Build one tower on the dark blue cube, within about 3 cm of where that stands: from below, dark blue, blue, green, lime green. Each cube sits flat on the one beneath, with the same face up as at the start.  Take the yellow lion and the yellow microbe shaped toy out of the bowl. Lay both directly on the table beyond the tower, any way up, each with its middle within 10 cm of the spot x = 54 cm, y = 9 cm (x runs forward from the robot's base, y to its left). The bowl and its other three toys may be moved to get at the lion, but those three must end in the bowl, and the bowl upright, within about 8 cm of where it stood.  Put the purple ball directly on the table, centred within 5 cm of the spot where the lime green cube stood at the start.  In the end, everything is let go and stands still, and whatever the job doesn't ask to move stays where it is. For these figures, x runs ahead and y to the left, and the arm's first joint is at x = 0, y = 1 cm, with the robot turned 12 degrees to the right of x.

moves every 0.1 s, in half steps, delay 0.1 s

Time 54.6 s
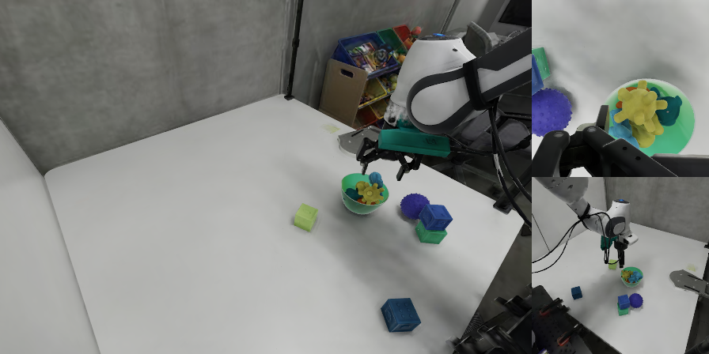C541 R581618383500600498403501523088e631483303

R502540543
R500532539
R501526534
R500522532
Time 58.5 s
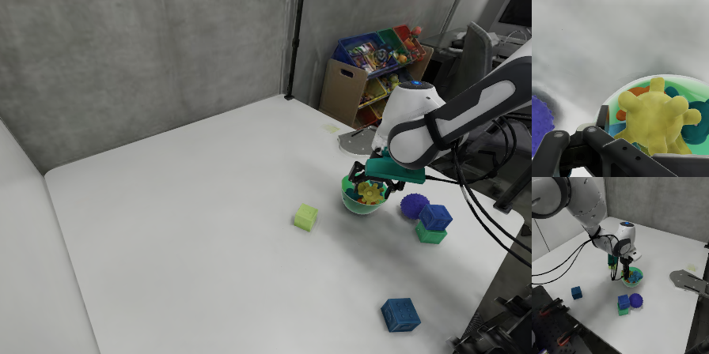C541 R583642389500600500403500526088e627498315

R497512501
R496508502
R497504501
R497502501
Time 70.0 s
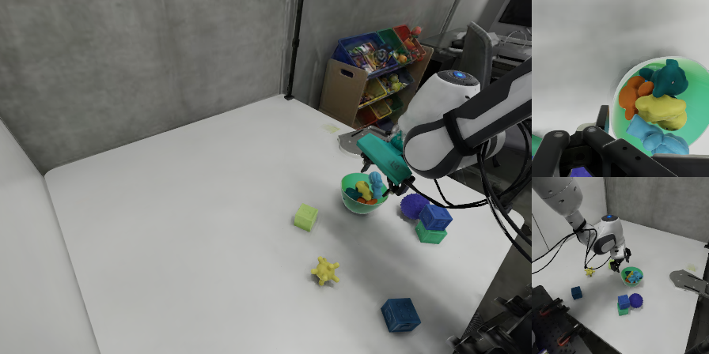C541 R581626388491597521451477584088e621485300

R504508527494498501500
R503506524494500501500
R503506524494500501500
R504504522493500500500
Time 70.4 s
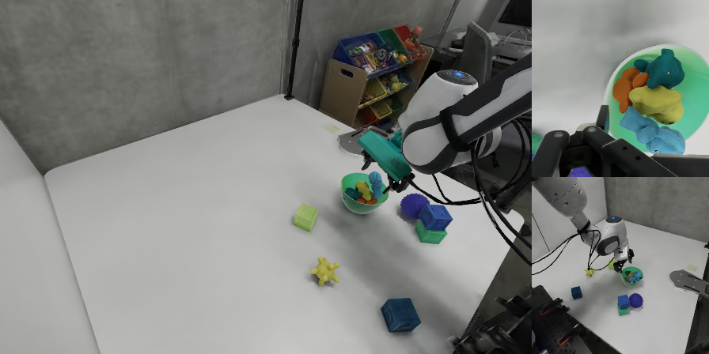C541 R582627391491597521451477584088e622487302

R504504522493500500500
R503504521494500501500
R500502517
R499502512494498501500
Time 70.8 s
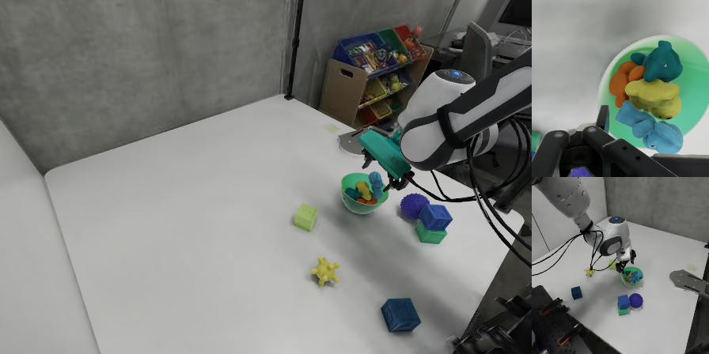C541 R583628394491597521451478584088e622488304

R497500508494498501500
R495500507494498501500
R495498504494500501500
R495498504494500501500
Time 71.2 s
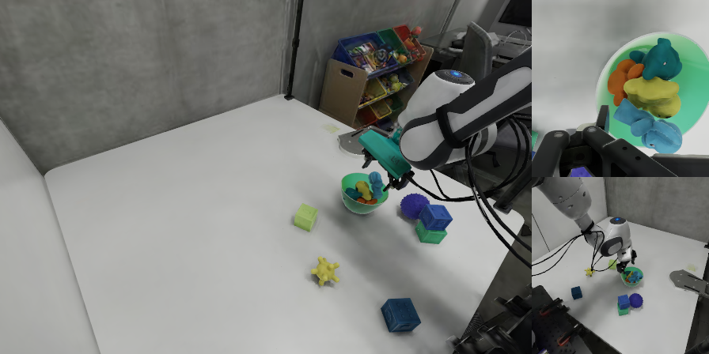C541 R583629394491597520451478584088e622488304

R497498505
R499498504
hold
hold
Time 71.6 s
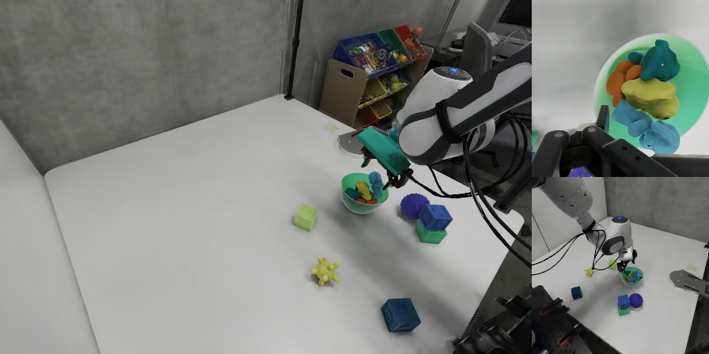C541 R583628395491598519451479585088e623489305

hold
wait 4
R499518504500500500493
R497534508500502500493
R495554514500502500493
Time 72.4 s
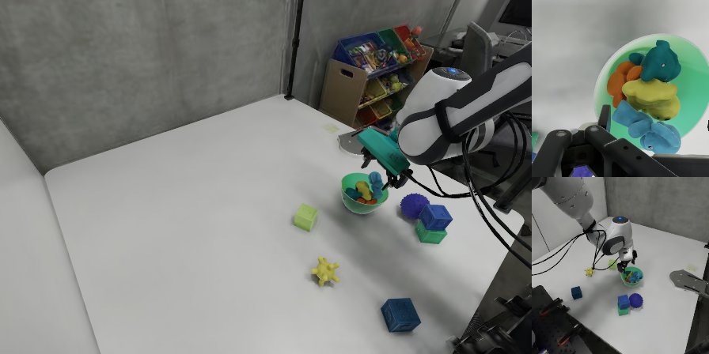C541 R583629395491598518451480585081e623490306

R493564517
R492552519
R491548520
R490540522505500503500
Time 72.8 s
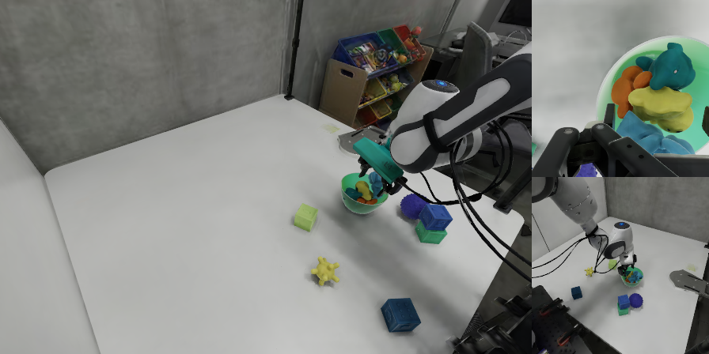C541 R583638395492598516451482585079e621495310

R491536520505500503500
R494530520505500503500
R495526518506502502500
R493522517506502502500
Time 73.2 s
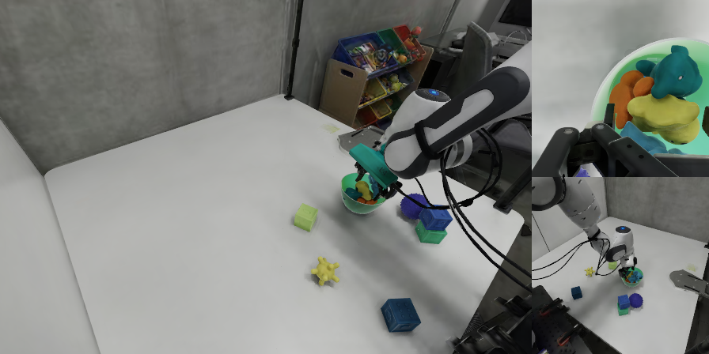C541 R582643396492598516451483585079e620498312

R493520517506500502500
R493520514508500503500
R493520514508500503500
R494518513505500503500
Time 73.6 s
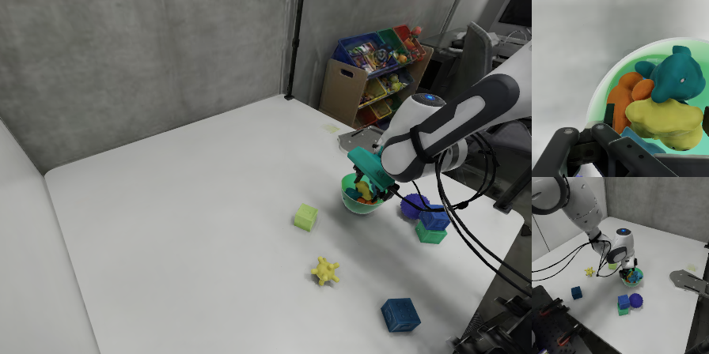C541 R582645397492598516451482585079e619501314

R495512511
R497506512505502503500
R497502512506502502500
R496500509506500502500
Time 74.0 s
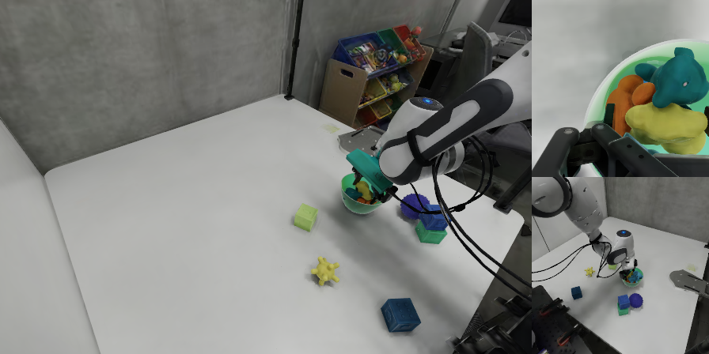C541 R582647398492598516451482585079e619502314

R496500509506500502500
R497500508
R498502506
hold
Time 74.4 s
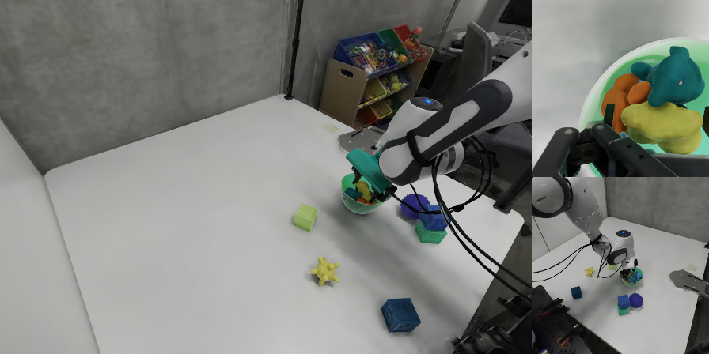C541 R581647399491598518451480585079e619503314

hold
hold
hold
hold
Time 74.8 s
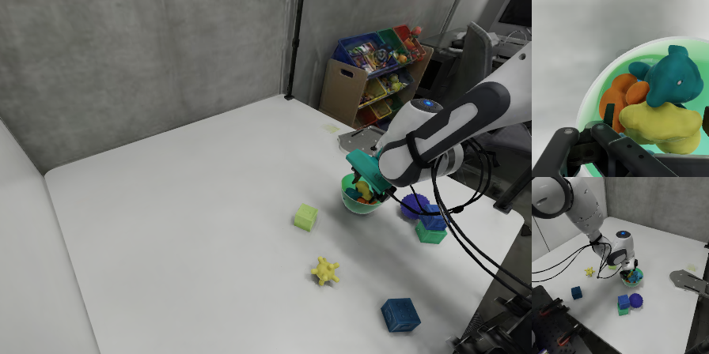C541 R581647399491598519451479585079e618503315

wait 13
R501498498500500500460
R501498498500500500460
R501498498500500500460
R501498498500500500460
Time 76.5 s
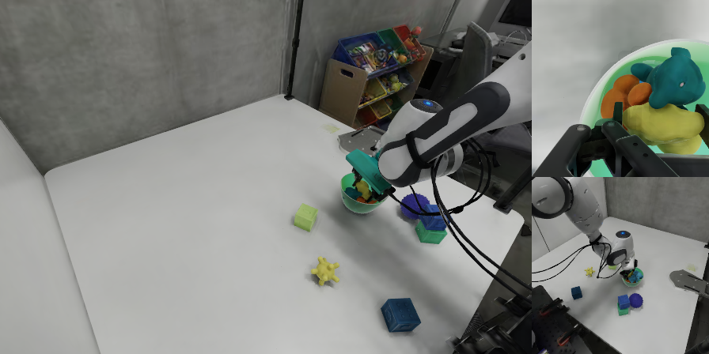C541 R581647399491598519451479585063e618503315

R501498498500500500460
R501498498500500500460
R501498498500500500460
hold
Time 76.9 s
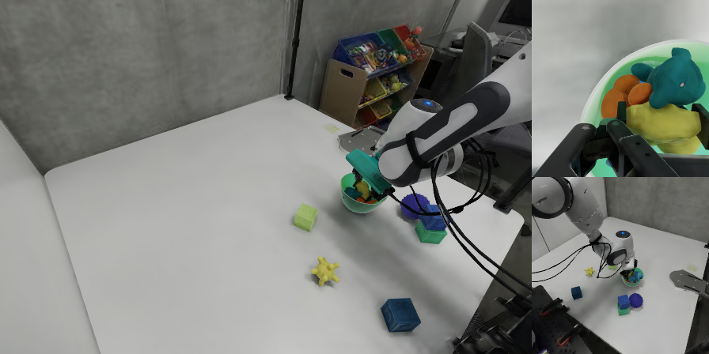C541 R581647399491598519451479585060e618502314

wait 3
R495484497
R491470496
R485454494
R481444492
R480440486
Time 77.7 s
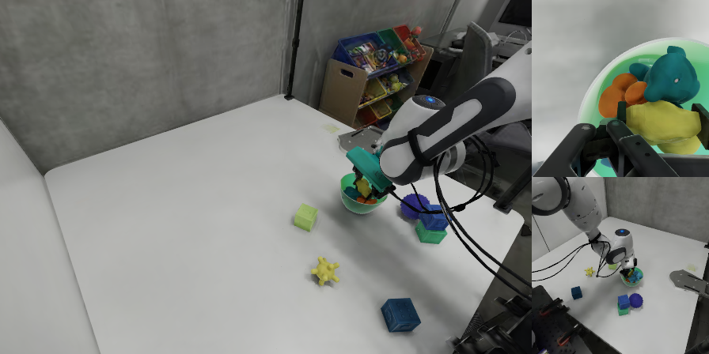C541 R580643399490597520451478584060e618500312

R482440483
R482434480494504498490
R480428479494504498490
R487446484494504498490
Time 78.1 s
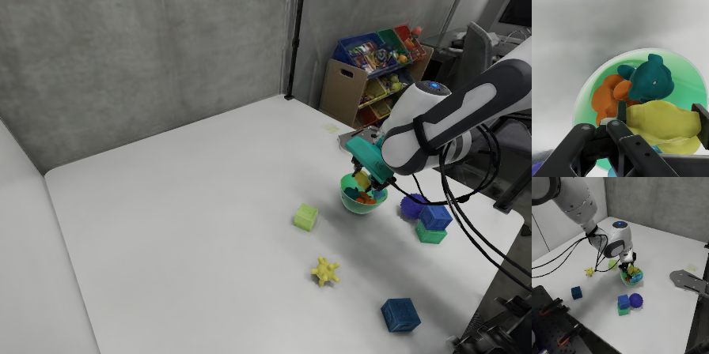C541 R576633398490597521450477584060e618495308

R493466485494504498490
R501488488494506498490
R506500492495506497490
R503504495495504497490
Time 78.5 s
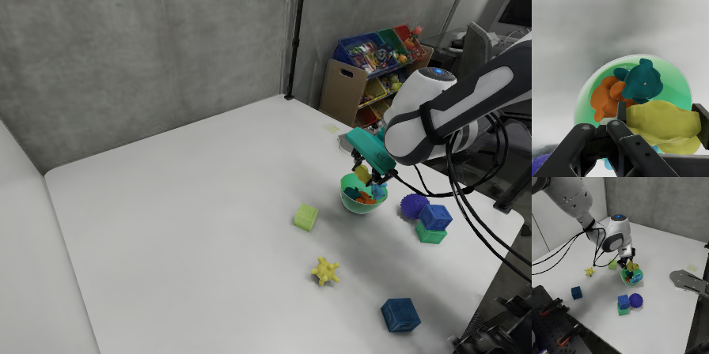C541 R575629397490597520450477584060e619491305

R501502496495504497490
hold
hold
R498498506
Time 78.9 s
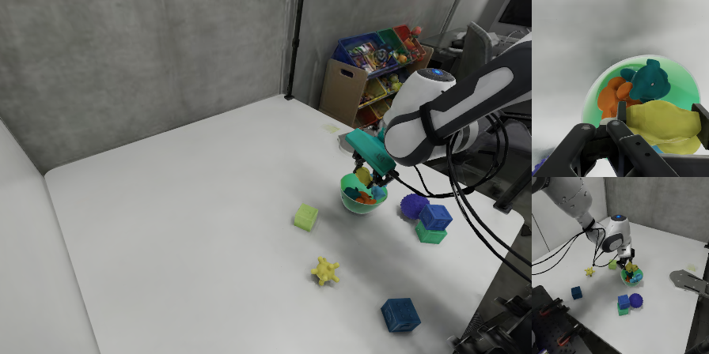C541 R576629395491598518452480585060e619491305

R499498509
R500500507
R498500506
R499502504
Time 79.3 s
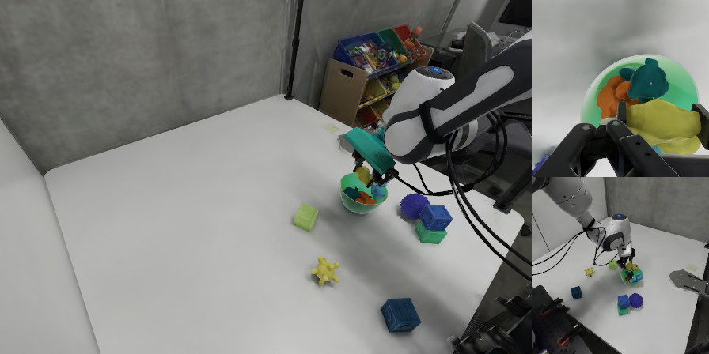C541 R576629396491598518452480585060e619491305

R499504502
R499504502
R499504502
R499504502
R499504502
R499504502
R499504502
R499504502
hold
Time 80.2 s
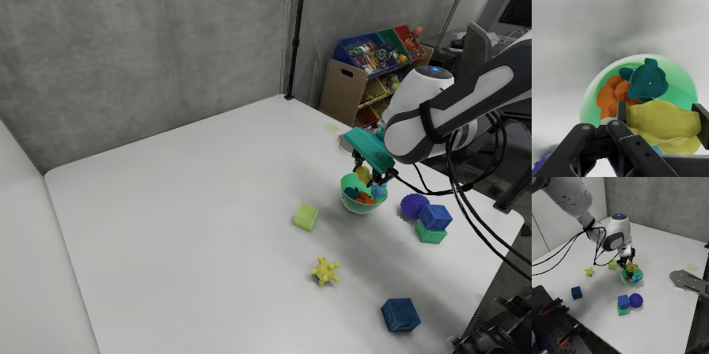C541 R576629396492598518451480585060e618491305

hold
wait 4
R496482485
R490462472
R483458443497500501490
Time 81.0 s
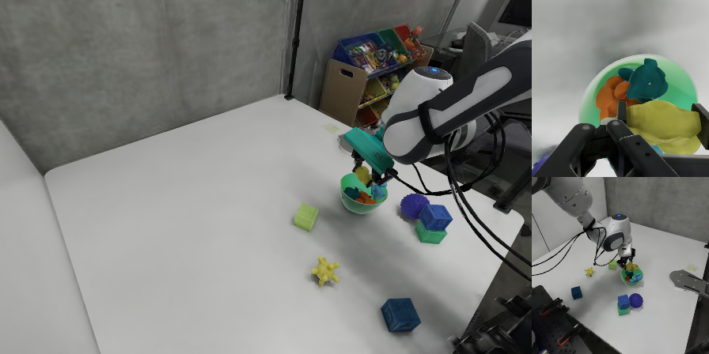C541 R575629396491598518452480585060e618491304

R478456415494500498490
R482462398491500496490
R486476389487500494490
R490488387487500494490
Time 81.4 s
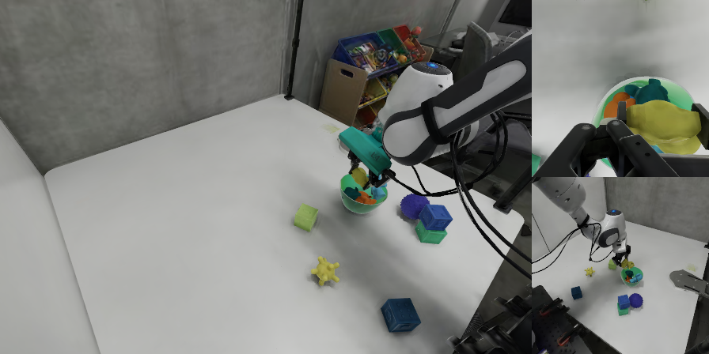C541 R569625386492599515451483586060e617488300

R494498389488500492490
R494510392488500492490
R493518393488500492490
R493520396488500492490
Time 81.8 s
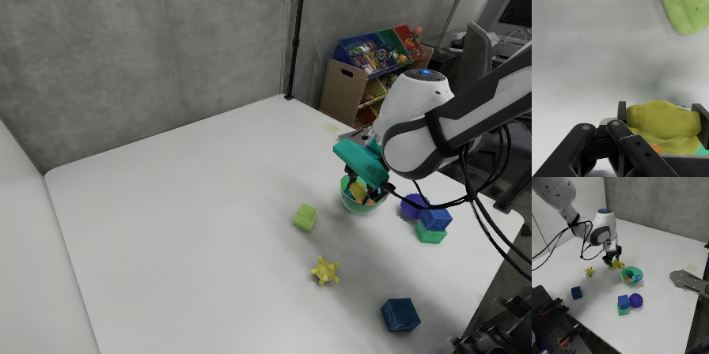C541 R565628372495599509451490586060e615485296

R495528402490500493490
R494536406489500495490
R494542413489500495490
R493556422491500496490
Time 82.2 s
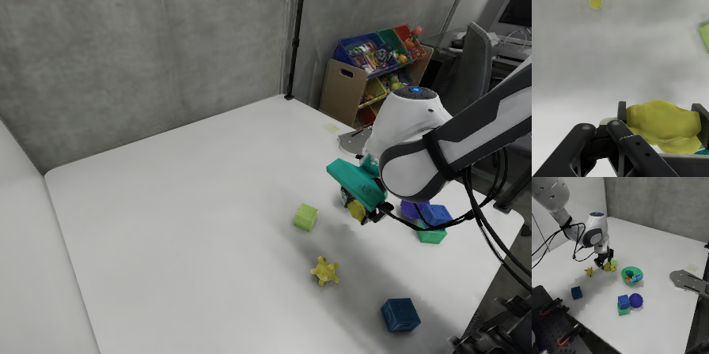C541 R562634360498600504450496587060e612486294

R493566432492502497490
R492568444
R494554459
R494548474
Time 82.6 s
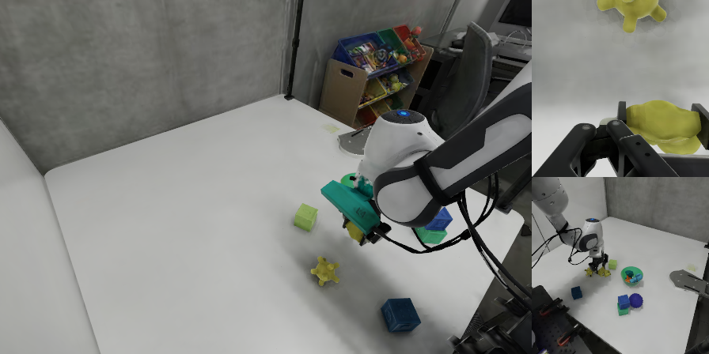C541 R562643351502600499450501586060e608489294

R494540481
R493534488
R492530490
R491526492
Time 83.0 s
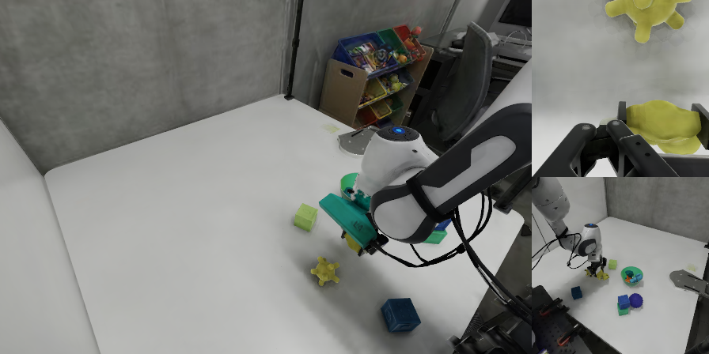C541 R562649349502600499450502587060e606493296

R489518495
R489516498
R491516499
R491518499
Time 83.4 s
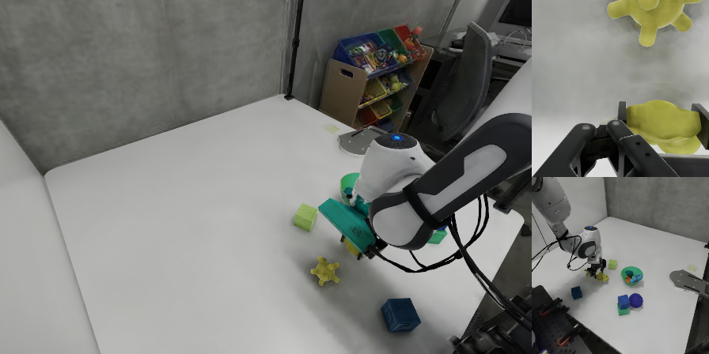C541 R562651348502600499450502587060e605494297

R491518499
R491516499
R491512499
R491506499
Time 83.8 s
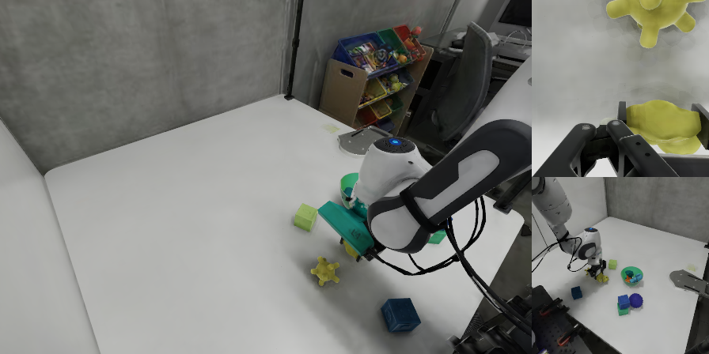C541 R562653348502600499450502587060e604496297

R491504499
R491502499
R491500499
R494500498
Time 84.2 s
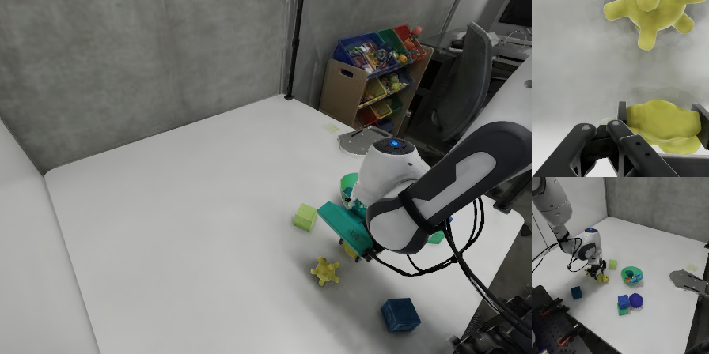C541 R561654348501600500451501587060e603496298

hold
hold
hold
R504500498
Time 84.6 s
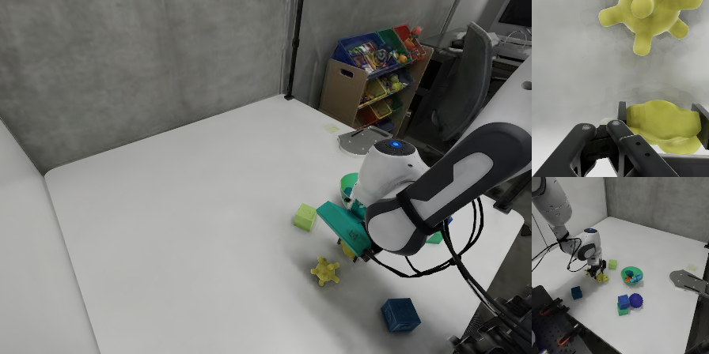C541 R560654348500600500451500587060e603496298

R504500498
R504500498
R504498498
hold
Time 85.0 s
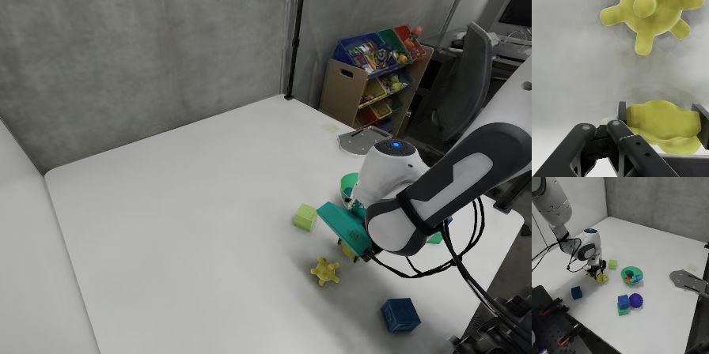C541 R560654348500600500451500587060e603497298

hold
hold
hold
R500498500498500499529
R500498500498500499529
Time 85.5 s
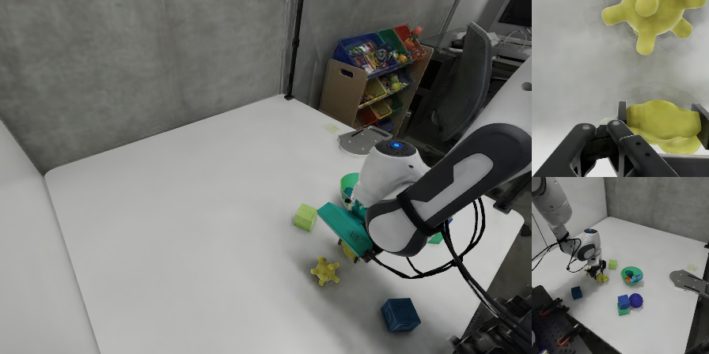C541 R561654348500600500451500587060e603497298

R500498500498500499529
R500498500498500499520
R500498500498500499512
hold
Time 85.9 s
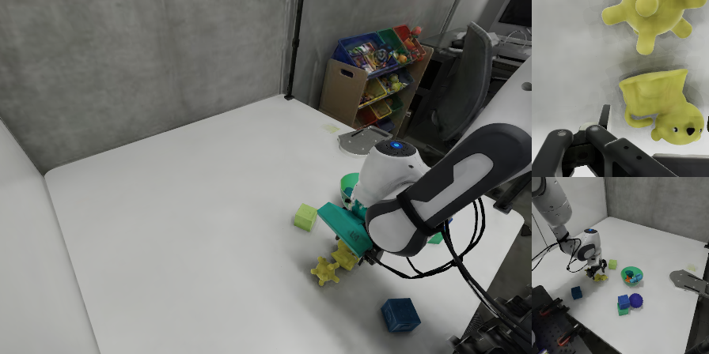C541 R561654348500600500451500587087e603497298

hold
hold
hold
hold
hold
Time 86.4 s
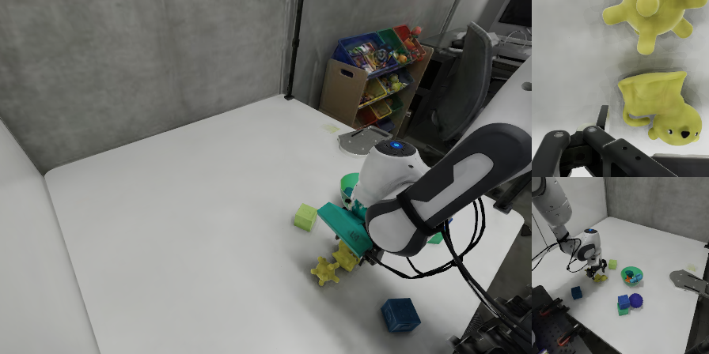C541 R561654348500600500451500587088e603496298

hold
hold
R509474504
R515448506
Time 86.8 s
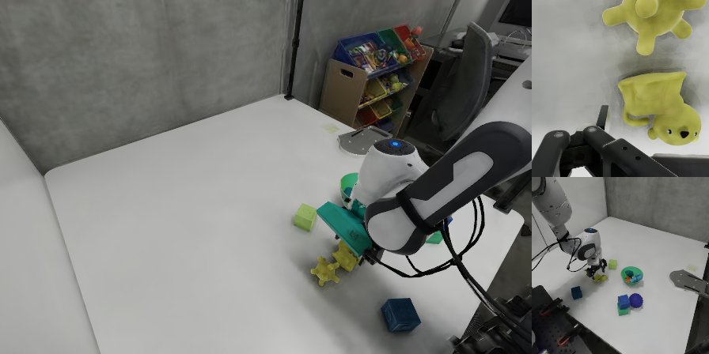C541 R561653348500600499451501587088e604495297

R534424511500486500500
R551406513502472501500
R575408515500460500500
R591414516501452498500
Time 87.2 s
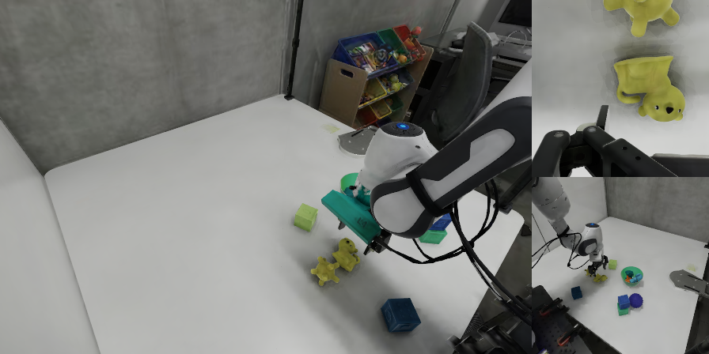C541 R564643352500600499442500581088e609489295

R600428517501450498500
R599440515500450500500
R576458506500460500500
R571466505500460500500
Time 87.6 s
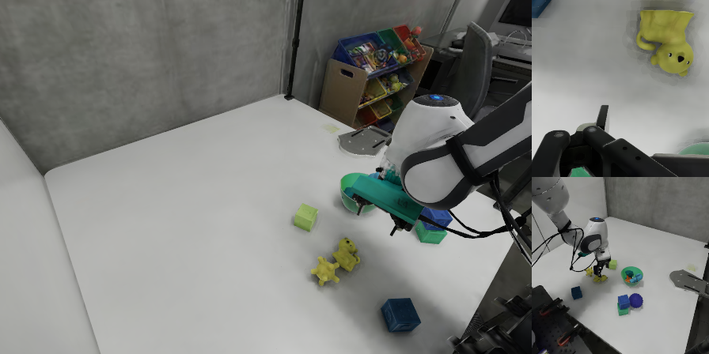C541 R578633357500600499425501566088e619482294

R573468506502456501500
R560476505502464501500
R571476510503462499500
R577476514501458498500
